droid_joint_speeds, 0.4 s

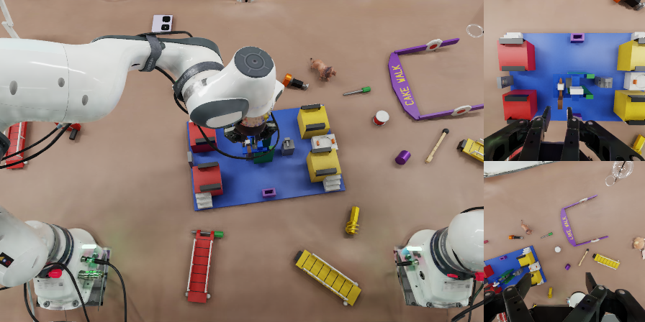R joints -1 -3 -1 -83 3 79 8, 520 -527 533, -3 4 -100, -15 -99 -4, 85. L joints -34 15 -31 -114 11 127 -79, 276 1 196, 0 1 -100, 14 -99 -1, 27. Camera -94 15 1027, 35 1 -94, 1 -100 -1

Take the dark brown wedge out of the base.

[0.00, 0.00, 0.00, 0.00, 0.00, 0.00, 0.00, 0.00, 0.00, 0.08, 0.00, -0.03, 0.06, 0.08, -0.04, 0.68]
